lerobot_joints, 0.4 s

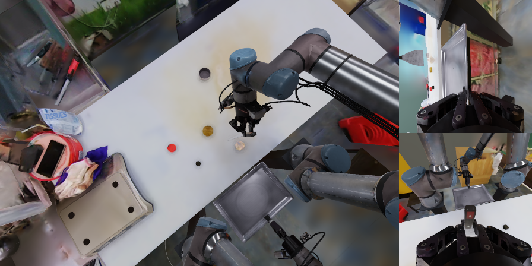R joints 93 -89 106 -71 -79 15, 299 -148 216, -59 16 -79, 25 97 1, 26. L joints -57 -62 120 -100 -64 -249, -112 -14 -18, 80 1 -59, -59 0 -80, 7. Camera 332 78 904, 12 -10 -99, -62 -78 0
{"right_j1.pos": 93.3, "right_j2.pos": -88.9, "right_j3.pos": 105.7, "right_j4.pos": -70.6, "right_j5.pos": -78.6, "right_j6.pos": 14.6, "right_grip.pos": 30, "left_j1.pos": -57.4, "left_j2.pos": -62.0, "left_j3.pos": 120.3, "left_j4.pos": -99.6, "left_j5.pos": -64.4, "left_j6.pos": -248.5, "left_grip.pos": 8}

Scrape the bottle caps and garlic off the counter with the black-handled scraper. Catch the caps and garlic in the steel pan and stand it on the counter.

{"right_j1.pos": 93.7, "right_j2.pos": -87.5, "right_j3.pos": 112.8, "right_j4.pos": -79.1, "right_j5.pos": -78.4, "right_j6.pos": 15.0, "right_grip.pos": 0, "left_j1.pos": -57.2, "left_j2.pos": -62.4, "left_j3.pos": 120.9, "left_j4.pos": -99.9, "left_j5.pos": -64.2, "left_j6.pos": -248.4, "left_grip.pos": 0}
